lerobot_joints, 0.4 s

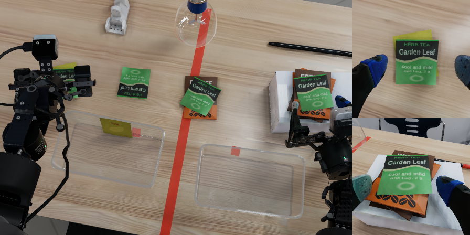R joints 15 26 -4 36 5 32 29, 390 -250 105, 92 31 -25, 32 -95 -1, 78. L joints -17 -20 9 57 -26 9 34, 377 275 52, 60 15 -79, 24 -97 0, 79. Camera 53 -32 911, 30 6 -95, 18 -98 0
{"right_j1.pos": 15.0, "right_j2.pos": 25.5, "right_j3.pos": -3.7, "right_j4.pos": 36.2, "right_j5.pos": 5.1, "right_j6.pos": 31.8, "right_j7.pos": 29.1, "right_grip.pos": 83, "left_j1.pos": -17.5, "left_j2.pos": -20.5, "left_j3.pos": 8.7, "left_j4.pos": 57.5, "left_j5.pos": -26.0, "left_j6.pos": 8.7, "left_j7.pos": 34.1, "left_grip.pos": 84}

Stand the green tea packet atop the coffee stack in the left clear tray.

{"right_j1.pos": 15.0, "right_j2.pos": 25.7, "right_j3.pos": -3.7, "right_j4.pos": 36.3, "right_j5.pos": 5.1, "right_j6.pos": 31.6, "right_j7.pos": 29.0, "right_grip.pos": 81, "left_j1.pos": -17.5, "left_j2.pos": -20.5, "left_j3.pos": 8.7, "left_j4.pos": 57.5, "left_j5.pos": -26.0, "left_j6.pos": 8.7, "left_j7.pos": 34.1, "left_grip.pos": 82}
